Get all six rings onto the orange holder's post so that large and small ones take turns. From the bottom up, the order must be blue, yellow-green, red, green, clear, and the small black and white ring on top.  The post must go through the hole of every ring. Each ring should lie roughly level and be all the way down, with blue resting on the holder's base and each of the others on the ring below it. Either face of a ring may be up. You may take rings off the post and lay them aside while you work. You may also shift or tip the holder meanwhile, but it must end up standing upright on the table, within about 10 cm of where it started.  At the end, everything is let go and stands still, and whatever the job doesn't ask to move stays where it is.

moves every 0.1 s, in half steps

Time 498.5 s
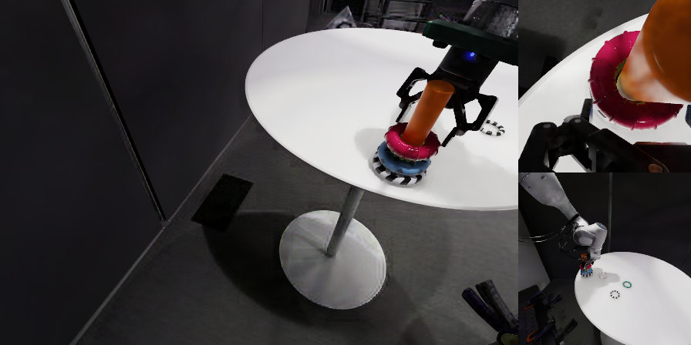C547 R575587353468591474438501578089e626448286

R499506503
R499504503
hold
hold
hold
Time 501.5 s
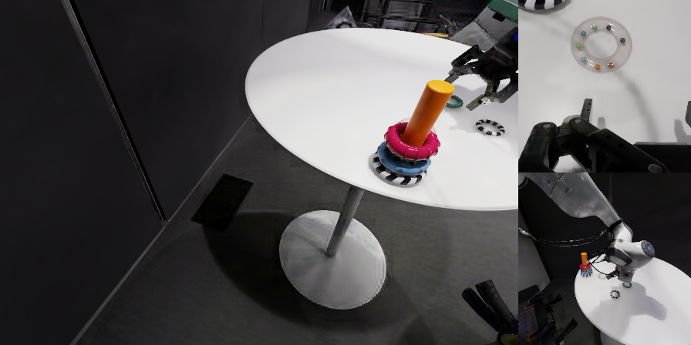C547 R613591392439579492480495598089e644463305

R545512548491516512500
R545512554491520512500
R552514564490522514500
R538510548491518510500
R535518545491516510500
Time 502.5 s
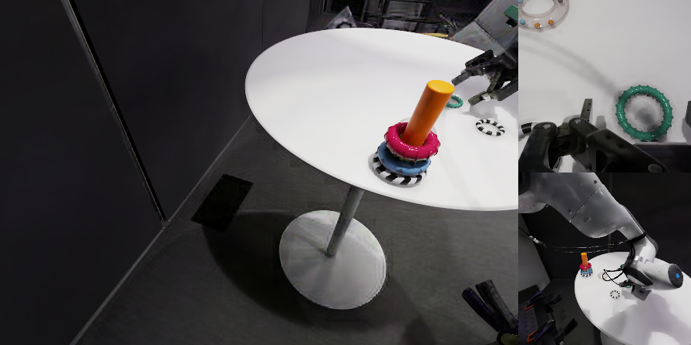C547 R628597409431572503502497600089e654477313

R495516510493504505500
R489516504492502503500
R488516502492502503500
R488516502494502502500
R490516501494502502500
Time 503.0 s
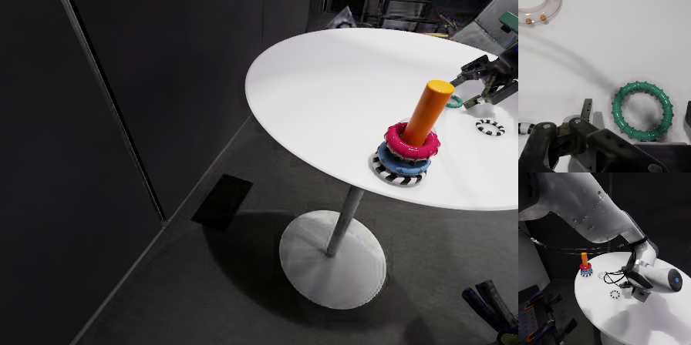C547 R627601410430571503503498600089e654481315

R491514503494502502500
R492510503
R494506502
R496502501
hold
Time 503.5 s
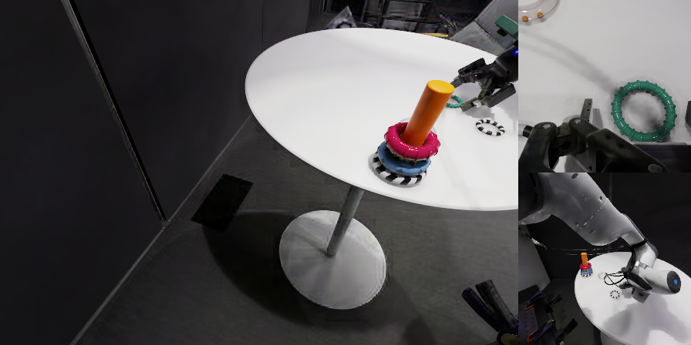C547 R627603411429571503503498600089e654483315

hold
hold
R497500497
R499500496
R499500496
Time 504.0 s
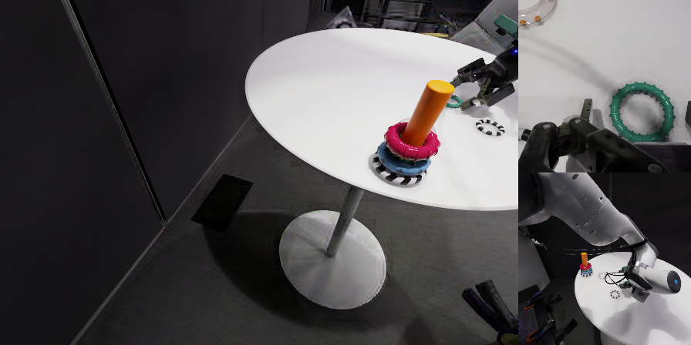C547 R626602411429570503504500600089e654483315

hold
hold
hold
hold
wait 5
R501500497499498498460
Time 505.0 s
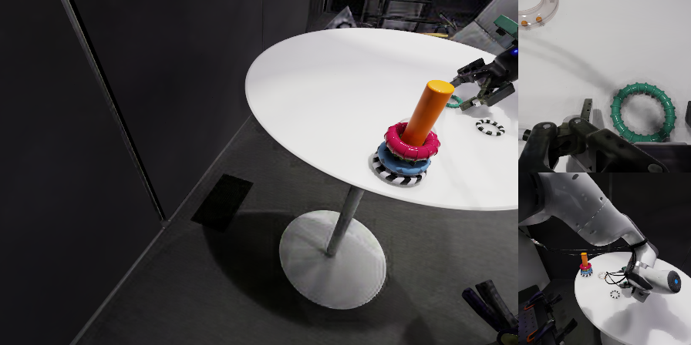C547 R626602411429570502504500600088e654483315

R501500497499500498460
R500500500500500500460
R500500500500500500460
R500500500500500500460
R500500500500500500460
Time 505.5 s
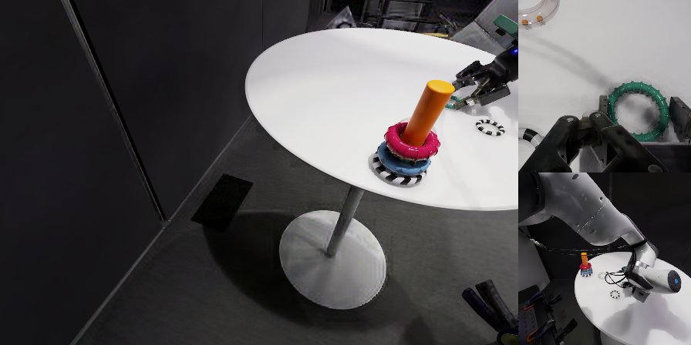C547 R626602411429571502503500600063e654483315

R500500500500500500460
R500500500500500500460
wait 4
R499478498
R499456498
R482422479500494500490
R464392458500488500490
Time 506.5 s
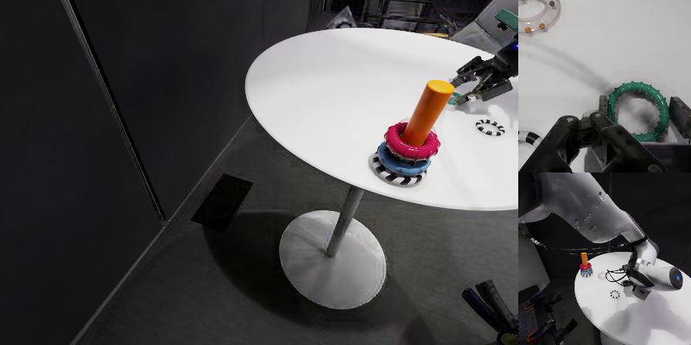C547 R625598411429570501502500600063e653480314

R440384426500478500490
R423386398499474498490
R413396380499470498490
R410402371499468498490
R411406368502468499490
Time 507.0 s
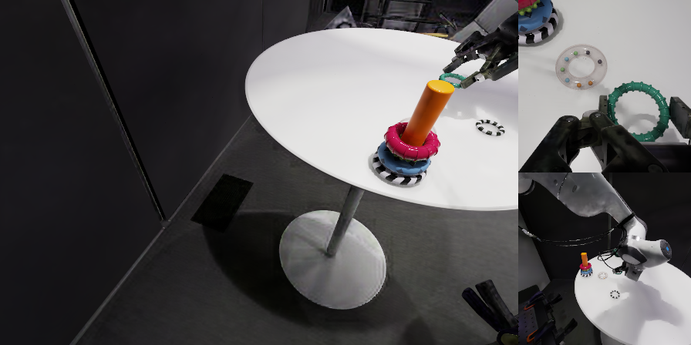C547 R610579397430571487484502599063e647465306

R413406369503468501490
R415406369504466501490
R416406371504466501490
R426418382505468502490
R437430395505472502490
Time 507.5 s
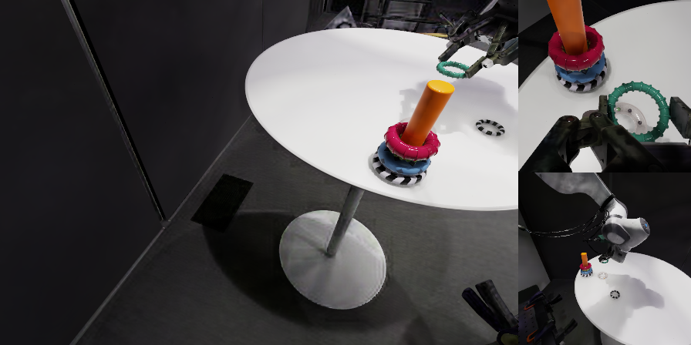C547 R593564378435571473464503593063e642452295

R445440405505476502490
R463458426505482502490
R462462429505482502490
R459462426505480502490
R450458420505478502490
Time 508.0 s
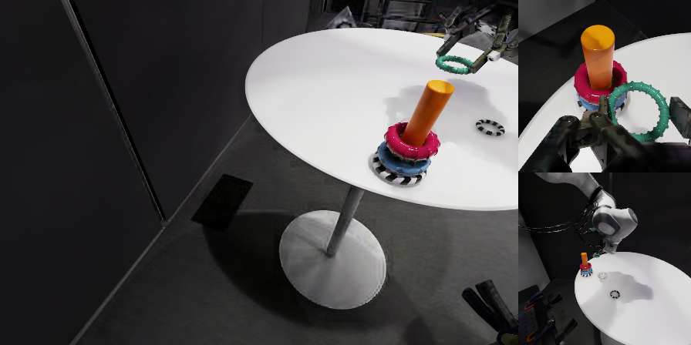C547 R584556366438570465453502588063e640446288

R459464432505482502490
R459468432505482502490
R461474433505482502490
R464478434504484501490
R466480440504484501490
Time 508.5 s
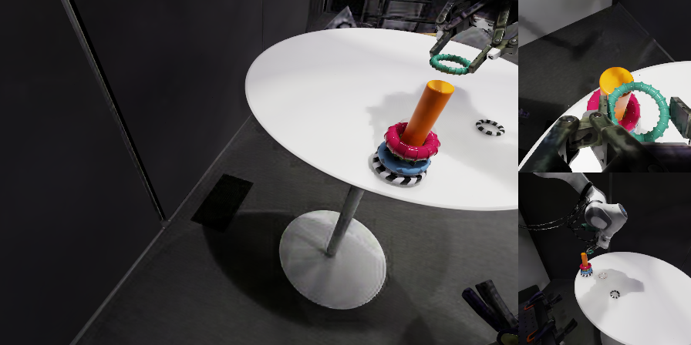C547 R575552356442571460445502583063e638443283

R472482446505486502490
R481484458503490503490
R488494466503492503490
R494502470503494503490
R494508472503494503490
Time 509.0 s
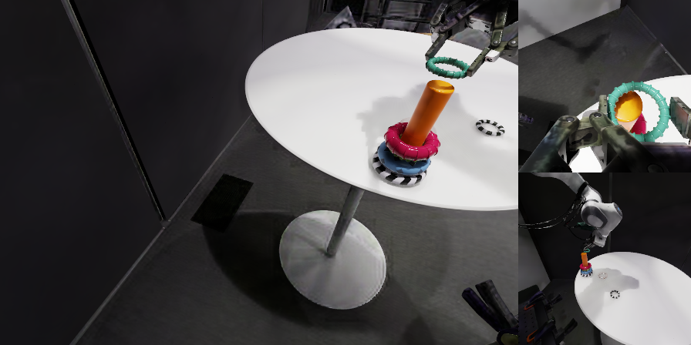C547 R571551352444570457441502581063e637442281

R493510473505494502490
R489510476505494502490
R488512479507494502490
R490510482507494502490
R493508487507496502490
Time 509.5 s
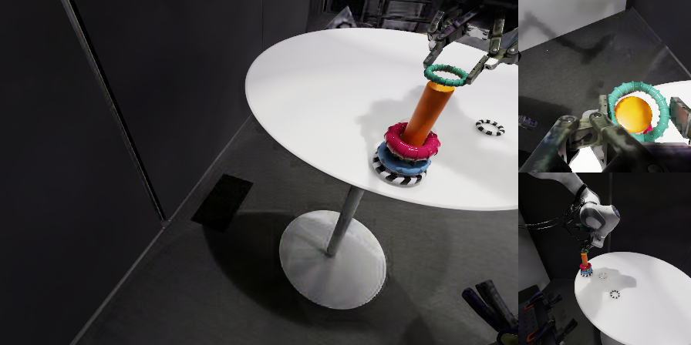C547 R570552348445570455439504579063e636442281

R497508492507498502490
R499506496508498504490
R499506496508498504490
R499506496508498504490
R499502496507498502490
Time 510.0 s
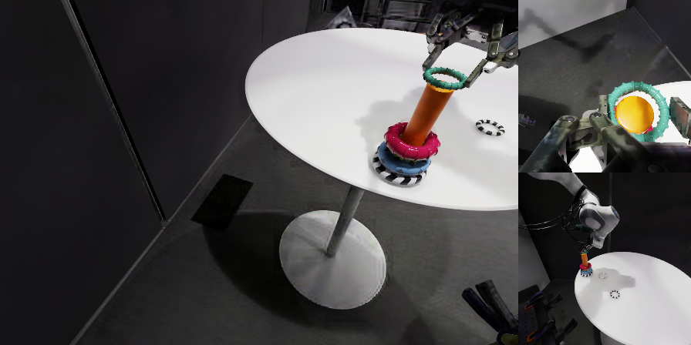C547 R570554348445570455438502579063e636442281

R497498497
R499494496
R499494498
R502494499
hold
